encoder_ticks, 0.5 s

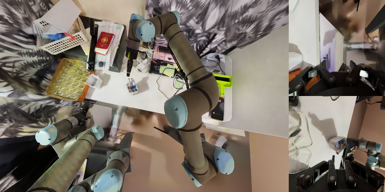R joints 107 -29 27 -55 -62 -70, 608 154 138, -61 31 -73, -75 6 66, 28. L joints 107 -72 144 -180 -103 -54, 387 498 -3, 35 -13 -93, -87 32 -37, 88. Camera 320 119 720, 18 -10 -98, -15 -99 7
3267,1722,2359,1417,1344,1248,28,3266,1226,3685,-4,873,1430,88

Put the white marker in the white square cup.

3269,1658,2514,1305,1351,1262,28,3266,1226,3685,-4,873,1430,87
